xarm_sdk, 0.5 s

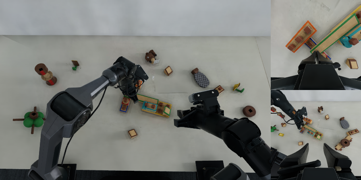R 204 -167 233, 51 31 -80, 26 -94 -20, 44. L 351 43 52, -1 1 -100, -86 -51 0, 0. Camera 2 2 849, 42 1 -91, 1 -100 0
right.set_servo_cartesian([204.0, -167.1, 232.8, -165.9, -34.2, 7.5])
right.set_gripper_position(377)
left.set_servo_cartesian([351.0, 43.4, 52.0, 179.8, 0.7, -59.6])
left.set_gripper_position(0)

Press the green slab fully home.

right.set_servo_cartesian([204.0, -167.2, 232.6, -165.9, -34.2, 7.5])
right.set_gripper_position(382)
left.set_servo_cartesian([344.1, 48.7, 32.9, 177.8, 3.0, -59.7])
